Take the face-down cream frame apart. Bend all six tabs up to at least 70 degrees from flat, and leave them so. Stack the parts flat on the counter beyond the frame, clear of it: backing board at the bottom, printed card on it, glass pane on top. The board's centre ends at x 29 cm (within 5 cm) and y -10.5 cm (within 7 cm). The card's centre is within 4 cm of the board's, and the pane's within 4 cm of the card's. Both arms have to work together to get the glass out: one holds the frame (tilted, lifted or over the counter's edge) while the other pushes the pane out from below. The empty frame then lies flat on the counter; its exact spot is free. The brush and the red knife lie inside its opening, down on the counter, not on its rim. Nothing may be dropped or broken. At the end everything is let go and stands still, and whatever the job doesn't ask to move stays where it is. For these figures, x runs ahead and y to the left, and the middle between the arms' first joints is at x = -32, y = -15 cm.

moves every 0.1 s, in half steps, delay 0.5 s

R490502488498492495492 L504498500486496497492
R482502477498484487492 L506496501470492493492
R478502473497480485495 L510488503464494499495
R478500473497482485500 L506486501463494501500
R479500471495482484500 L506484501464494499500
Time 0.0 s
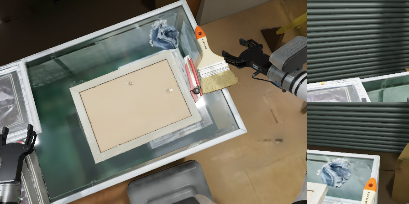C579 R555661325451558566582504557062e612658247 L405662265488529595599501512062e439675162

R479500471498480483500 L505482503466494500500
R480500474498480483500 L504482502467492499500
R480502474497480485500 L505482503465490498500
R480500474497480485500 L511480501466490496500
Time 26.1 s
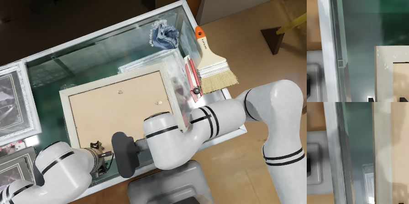C579 R501683256500600502472498596038e550611272 L460684245500600502472498596038e420599209

R500500500500500500505 L502502501501500498506
hold
hold
hold
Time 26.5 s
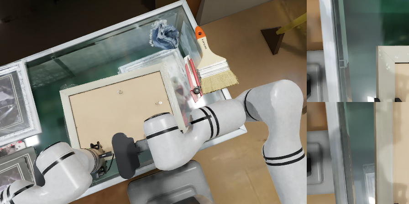C579 R501683256500600502472498596026e550611272 L460684244499600502472498596025e420599209

hold
R500498500512500502500
R500498500526500507500
R500496500531498509500
R500494500531496509500
R499494502518496505500
R497496501506496501500
hold
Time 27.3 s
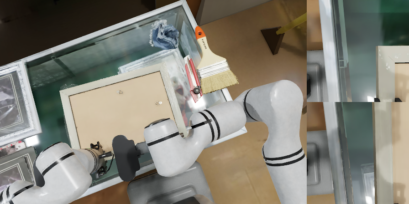C579 R501683256498600507473493596025e550610272 L460684244500600502472498596025e420599209

hold
hold
hold
hold
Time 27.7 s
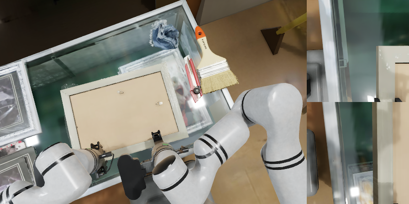C579 R501683256494597522473477593025e548607270 L460684244500600502472498596025e420599209

hold
R499498502500500500518
R499498502500500500519
R502498501500502500513
hold
R504502502487500495500
R504506502475500492500
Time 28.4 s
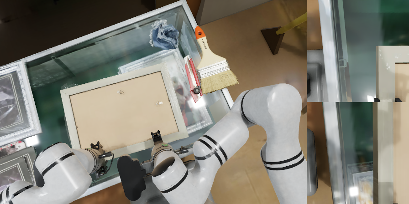C579 R501683256494597523472476593026e547607270 L460684244500600502472498596025e420599209

R503508504471504491500
R503508499469504491500
R504506497480504494500
R505504498492504498500
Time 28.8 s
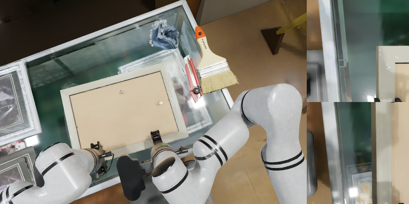C579 R500682256494597521471478593041e548607270 L460684244500600502472498596025e420599209

R505504496
R504504497
R504502497
R504502497
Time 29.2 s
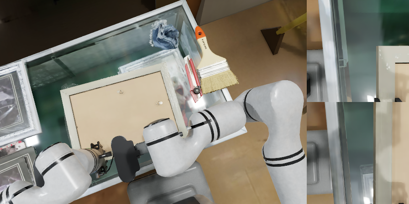C579 R500683257499600504471496596041e550610272 L460684244500600502472498596025e420599209

R504502497
R503502499
R503502499
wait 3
R503502499501500498479
R503502499501500498479
R501502498500500500486
hold
hold
